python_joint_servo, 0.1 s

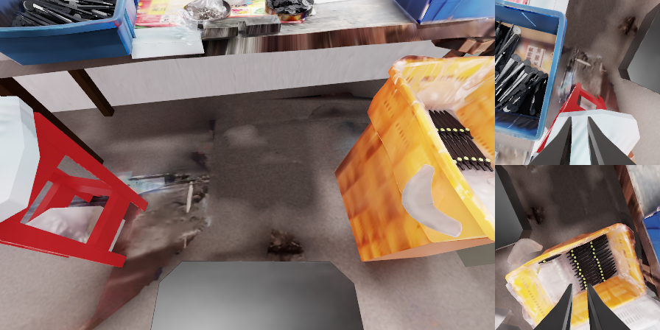R joints -112 65 98 -75 -105 62 89, 554 -401 184, 21 21 -96, 94 -32 14, 15. L joints 114 -65 -101 78 106 -53 -89, 551 390 187, 19 -21 -96, -91 -41 -9, 16. Torso joints 200. Base. Camera 216 26 292, 50 1 -87, 1 -100 0
right.servo_j([-1.951, 1.141, 1.716, -1.301, -1.824, 1.078, 1.551])
right.gripper.move(0.015)
left.servo_j([1.995, -1.143, -1.765, 1.358, 1.855, -0.931, -1.557])
left.gripper.move(0.016)
torso.move(0.200)
base.move(0.000, 0.000, 0.000)

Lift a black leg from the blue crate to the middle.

left.gripper.move(0.015)
base.move(0.010, -0.001, 0.000)
